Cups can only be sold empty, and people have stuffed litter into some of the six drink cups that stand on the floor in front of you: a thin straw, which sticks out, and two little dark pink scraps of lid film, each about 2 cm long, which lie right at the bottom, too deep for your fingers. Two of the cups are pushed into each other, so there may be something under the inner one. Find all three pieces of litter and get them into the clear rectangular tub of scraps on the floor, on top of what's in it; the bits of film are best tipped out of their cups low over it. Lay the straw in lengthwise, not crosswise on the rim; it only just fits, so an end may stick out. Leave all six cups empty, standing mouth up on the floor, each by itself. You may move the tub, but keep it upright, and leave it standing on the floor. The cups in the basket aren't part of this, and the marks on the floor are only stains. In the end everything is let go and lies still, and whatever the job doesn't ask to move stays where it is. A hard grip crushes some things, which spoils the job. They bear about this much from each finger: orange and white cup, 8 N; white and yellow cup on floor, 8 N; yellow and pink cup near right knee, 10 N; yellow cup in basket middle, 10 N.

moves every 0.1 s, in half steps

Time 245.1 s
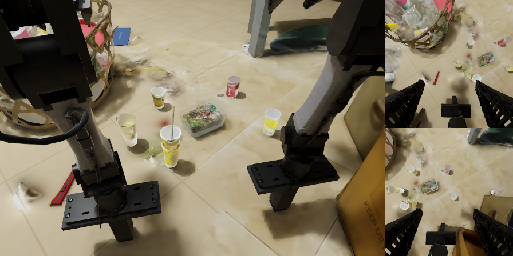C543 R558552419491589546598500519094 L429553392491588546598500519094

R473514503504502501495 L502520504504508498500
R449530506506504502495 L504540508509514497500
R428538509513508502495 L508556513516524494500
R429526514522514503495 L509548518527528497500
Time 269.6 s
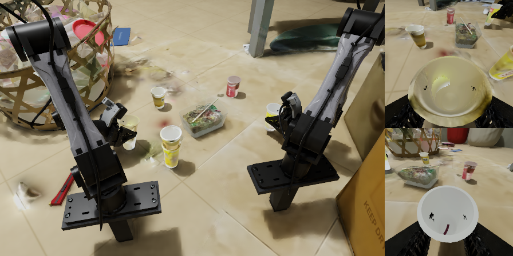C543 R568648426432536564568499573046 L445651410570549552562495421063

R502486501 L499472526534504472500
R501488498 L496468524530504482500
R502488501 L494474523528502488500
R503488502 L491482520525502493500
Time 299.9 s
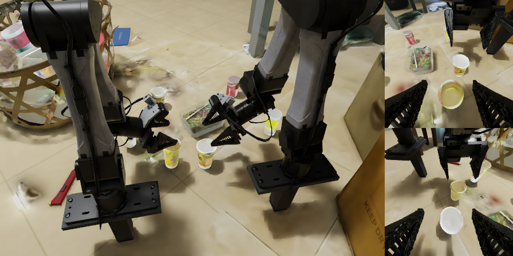C543 R509630384417552479475500597088 L482634388583547529533501406084

hold
hold
hold
hold
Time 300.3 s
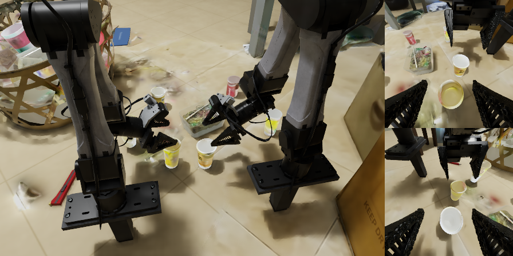C543 R509630384417552479475500597088 L482634388583547529533501406084

hold
hold
hold
hold
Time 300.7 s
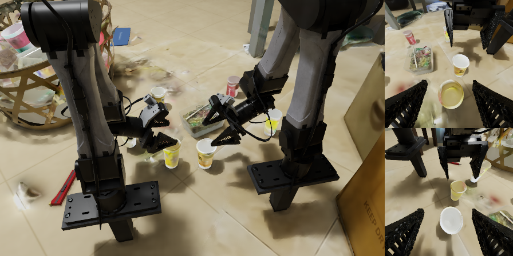C543 R509630384417552479475500597088 L482634388583547529533501406084

done
